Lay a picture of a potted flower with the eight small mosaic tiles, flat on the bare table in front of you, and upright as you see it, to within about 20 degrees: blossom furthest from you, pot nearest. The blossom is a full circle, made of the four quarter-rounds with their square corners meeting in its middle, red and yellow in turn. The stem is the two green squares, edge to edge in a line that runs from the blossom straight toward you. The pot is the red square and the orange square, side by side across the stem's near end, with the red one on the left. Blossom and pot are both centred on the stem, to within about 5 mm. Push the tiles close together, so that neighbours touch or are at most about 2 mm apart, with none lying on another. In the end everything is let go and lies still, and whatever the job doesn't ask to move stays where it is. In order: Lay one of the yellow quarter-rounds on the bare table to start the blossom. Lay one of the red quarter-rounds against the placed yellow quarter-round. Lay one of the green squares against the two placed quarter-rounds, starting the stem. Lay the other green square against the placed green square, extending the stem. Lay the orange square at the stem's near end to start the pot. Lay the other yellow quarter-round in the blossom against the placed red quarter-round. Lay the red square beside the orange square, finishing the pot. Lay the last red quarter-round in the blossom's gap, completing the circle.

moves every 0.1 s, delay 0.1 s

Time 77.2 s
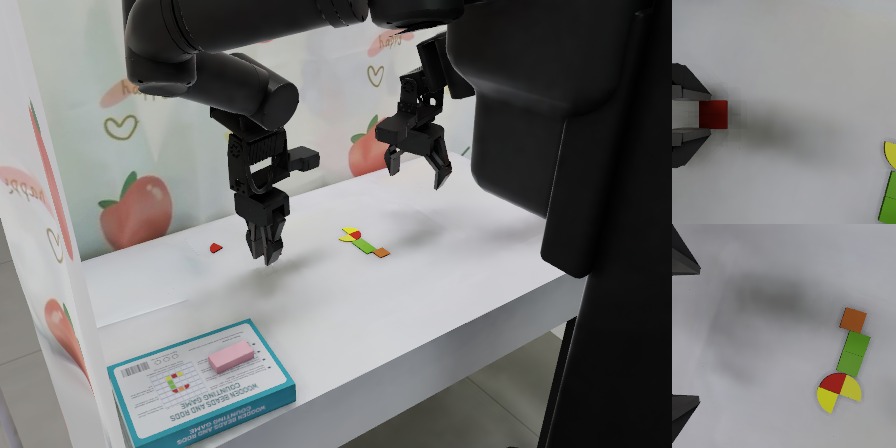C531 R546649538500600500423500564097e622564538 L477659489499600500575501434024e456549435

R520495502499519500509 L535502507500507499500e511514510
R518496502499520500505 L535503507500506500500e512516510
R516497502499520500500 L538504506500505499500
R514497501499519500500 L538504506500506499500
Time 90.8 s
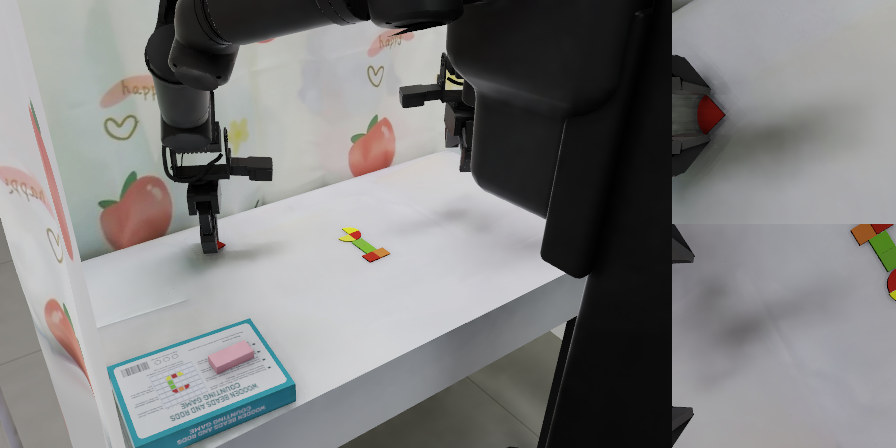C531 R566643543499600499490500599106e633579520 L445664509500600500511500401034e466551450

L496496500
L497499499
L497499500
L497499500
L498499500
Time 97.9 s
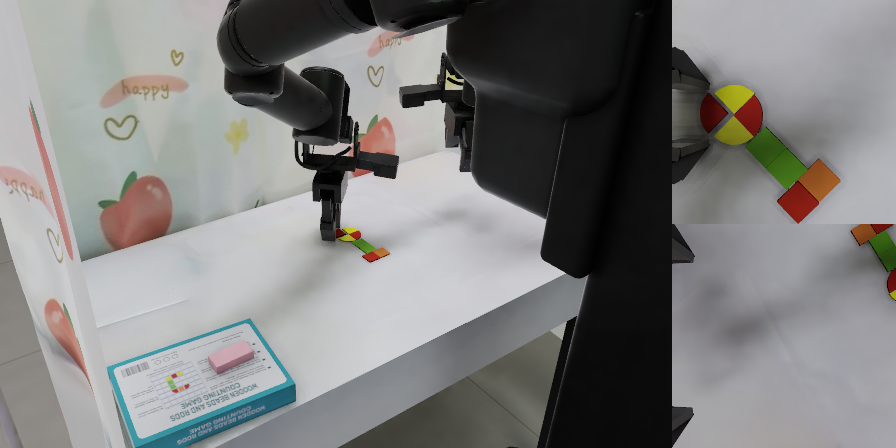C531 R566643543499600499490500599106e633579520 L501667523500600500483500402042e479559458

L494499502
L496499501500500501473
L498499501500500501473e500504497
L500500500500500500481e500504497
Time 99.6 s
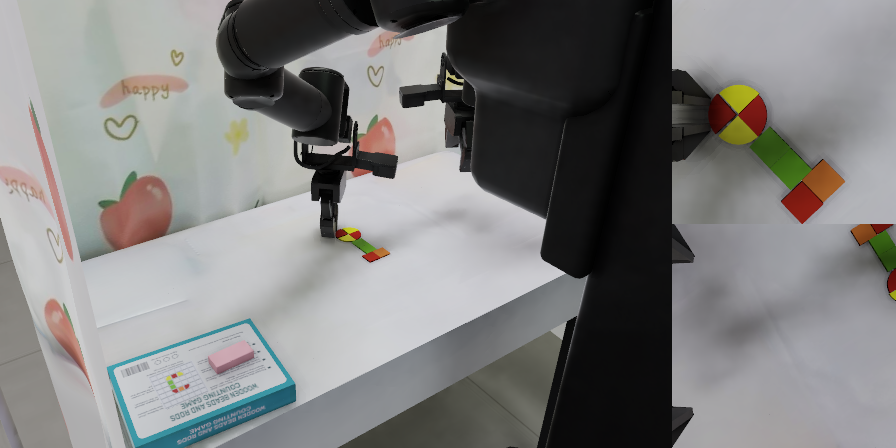C531 R566643543499600499490500599106e633579520 L501667523499600500483500401016e479560457

L502500500
hold
hold
L500486498500500499540
L497473497500500499540
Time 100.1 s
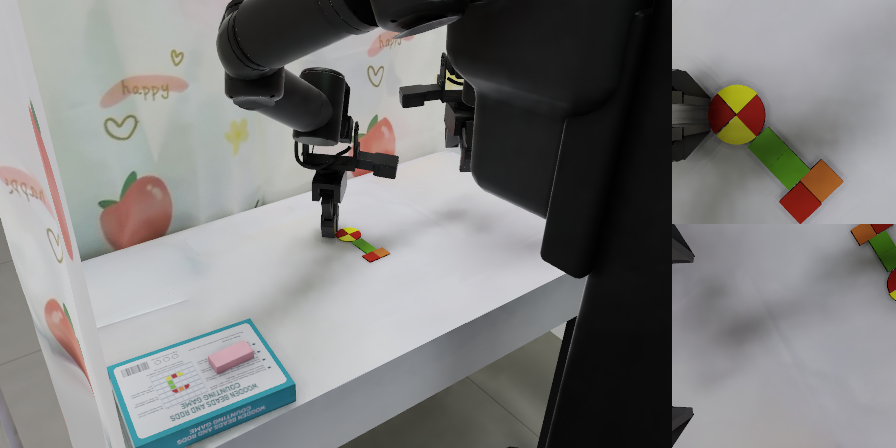C531 R566643543499600499490500599106e633579520 L502665522500600500483500402027e476559456

L488463494501500500540
L484459489501500500540
L480461484500500500540
L477463482500499500536e471482473
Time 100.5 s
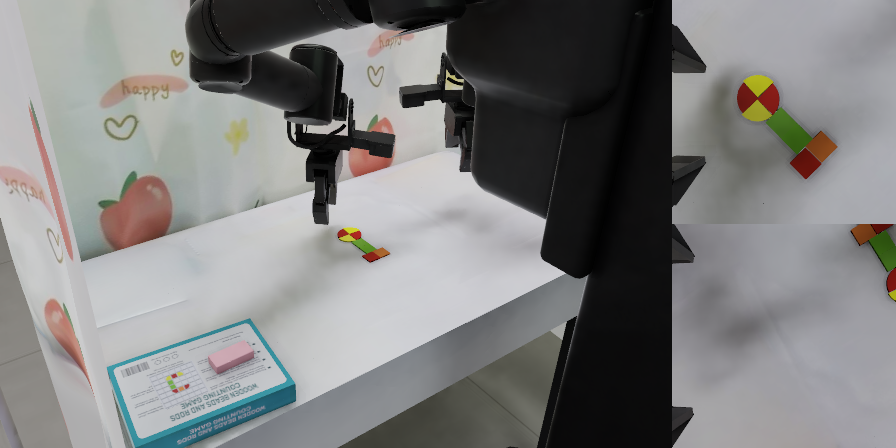C531 R566643543499600499490500599106e633579520 L498651517500600500482500402084e467552450

L478470482500499500521e475487473
L481477484501499499509
L487484488
L490489492
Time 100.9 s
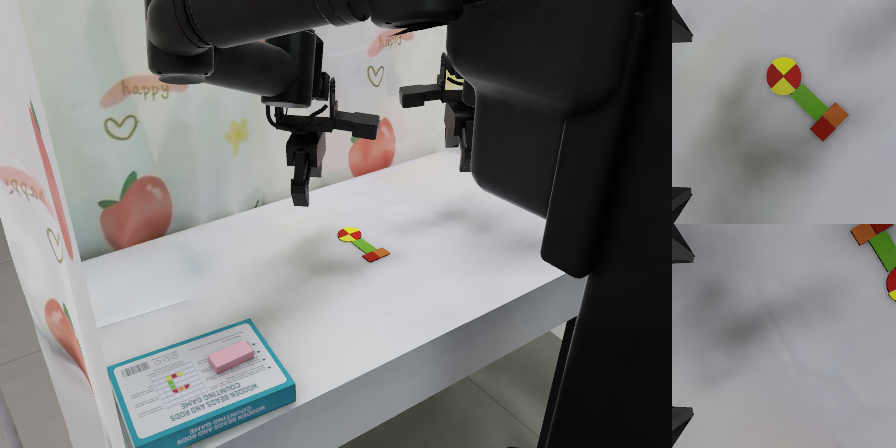C531 R566643543499600499490500599106e633579520 L491642510501600500483500401106e459547442

L495494497
L497497500
hold
hold
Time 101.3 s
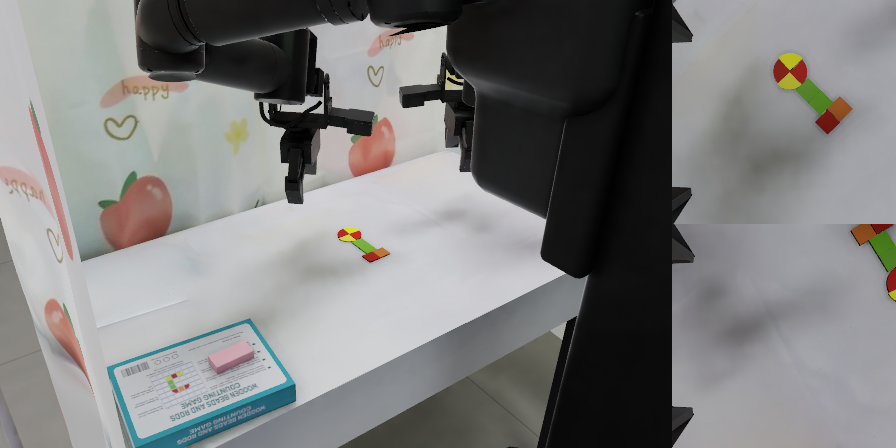C531 R566643543499600499490500599106e633579520 L490640509501600500483501401106e457546440

hold
hold
hold
hold
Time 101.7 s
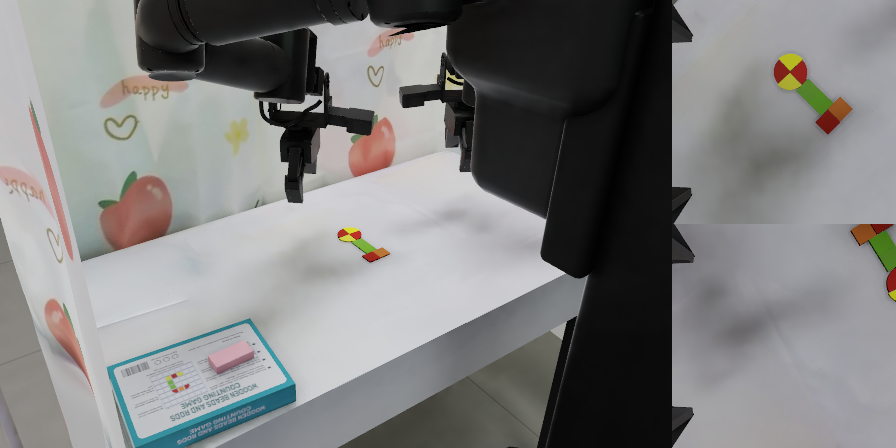C531 R566643543499600499490500599106e633579520 L489640509501600500483501401106e457546440

hold
hold
hold
hold
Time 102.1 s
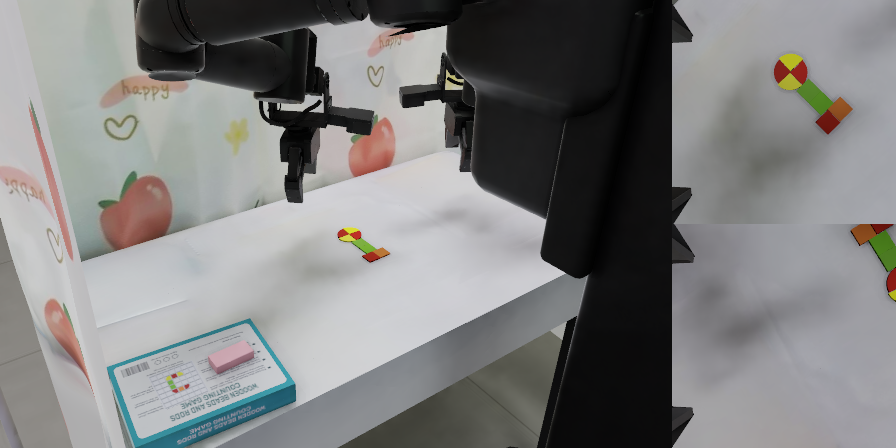C531 R566643543499600499490500599106e633579520 L489640509501600500483501401106e457546440

hold
hold
hold
hold
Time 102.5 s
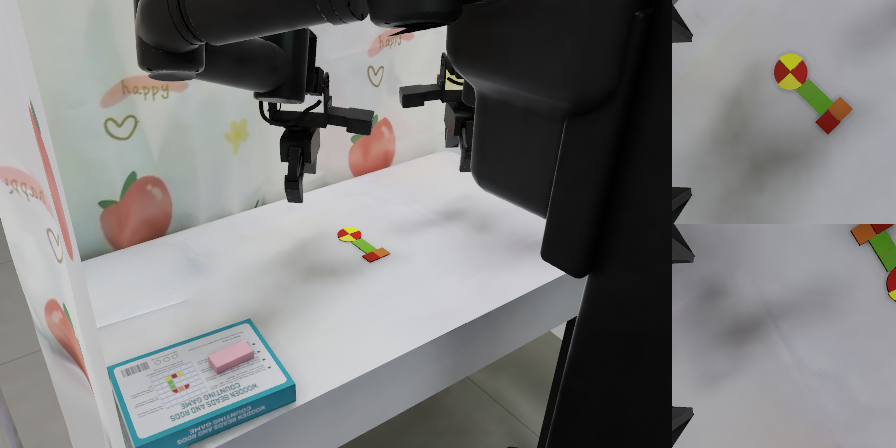C531 R566643543499600499490500599106e633579520 L489640509501600500483501401106e457546440

done
